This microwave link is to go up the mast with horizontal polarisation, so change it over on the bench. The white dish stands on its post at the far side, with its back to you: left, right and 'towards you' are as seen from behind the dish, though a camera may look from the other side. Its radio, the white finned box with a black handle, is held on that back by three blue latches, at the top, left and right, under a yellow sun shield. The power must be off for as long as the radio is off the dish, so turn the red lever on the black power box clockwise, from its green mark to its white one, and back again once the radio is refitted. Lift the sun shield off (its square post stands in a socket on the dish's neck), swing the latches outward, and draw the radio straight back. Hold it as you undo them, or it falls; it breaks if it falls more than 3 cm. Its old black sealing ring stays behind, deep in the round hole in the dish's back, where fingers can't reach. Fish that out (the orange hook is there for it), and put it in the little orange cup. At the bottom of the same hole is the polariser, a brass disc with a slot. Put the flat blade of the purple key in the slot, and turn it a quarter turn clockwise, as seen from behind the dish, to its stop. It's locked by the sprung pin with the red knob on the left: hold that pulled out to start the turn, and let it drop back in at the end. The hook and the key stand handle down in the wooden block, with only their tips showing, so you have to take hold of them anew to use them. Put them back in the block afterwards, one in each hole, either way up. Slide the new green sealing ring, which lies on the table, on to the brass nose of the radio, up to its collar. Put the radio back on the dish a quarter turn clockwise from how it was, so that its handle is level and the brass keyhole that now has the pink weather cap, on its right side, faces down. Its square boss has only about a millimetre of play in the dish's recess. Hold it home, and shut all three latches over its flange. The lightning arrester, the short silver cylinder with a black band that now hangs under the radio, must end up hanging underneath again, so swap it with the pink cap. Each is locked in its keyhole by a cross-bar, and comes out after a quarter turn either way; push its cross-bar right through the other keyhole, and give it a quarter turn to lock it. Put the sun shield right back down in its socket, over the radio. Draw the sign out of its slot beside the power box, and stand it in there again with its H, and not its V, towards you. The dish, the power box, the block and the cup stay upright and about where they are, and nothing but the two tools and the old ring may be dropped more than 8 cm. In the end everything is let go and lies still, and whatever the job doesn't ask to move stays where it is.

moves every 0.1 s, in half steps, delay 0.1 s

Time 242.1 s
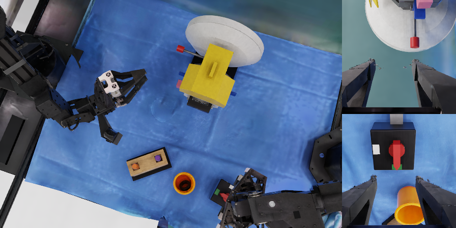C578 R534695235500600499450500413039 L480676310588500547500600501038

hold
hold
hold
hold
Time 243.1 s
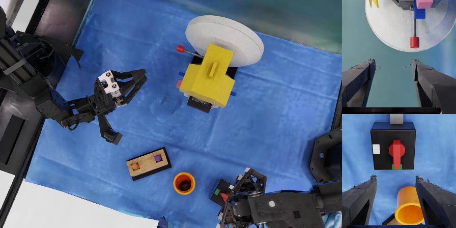C578 R534695235500600499450500413039 L480676310588500547500600501038

done
